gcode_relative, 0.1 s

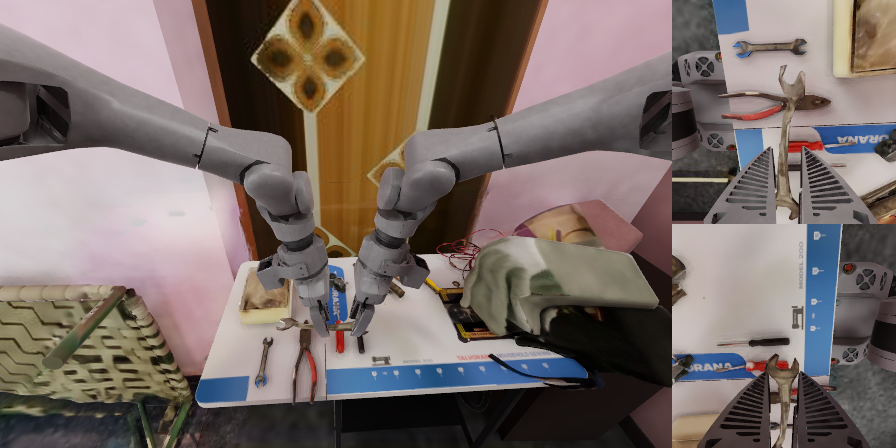R 447 -17 107, -1 23 -97, -100 -2 1, 38. L 448 53 100, 0 -17 -98, 100 2 0, 36. Base. Camera 52 24 632, 84 1 -54, 0 -100 0

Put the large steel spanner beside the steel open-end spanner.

T1 G91 G1 X0.4 Y0.3 Z-0.3 A0.0 B-0.4 C0.1 S49.9
T2 G91 G1 X0.2 Y0.3 Z-0.3 A0.0 B0.0 C0.0 S0.0
